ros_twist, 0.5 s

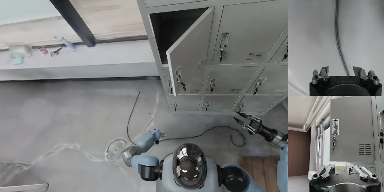R 294 -231 983, 45 86 24, 88 -47 0, 30. L 274 320 95, -2 11 -99, -99 -14 0, 62. Camera 4 1 1953, 36 25 -90, 10 -97 -23

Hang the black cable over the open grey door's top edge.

right_twist: {linear: {x: 0.000, y: 0.000, z: 0.000}, angular: {x: 0.00, y: 0.00, z: 0.00}}
right_gripper: {position: 0.031}
left_twist: {linear: {x: 0.034, y: -0.123, z: 0.005}, angular: {x: -0.03, y: -0.01, z: 0.03}}
left_gripper: {position: 0.062}
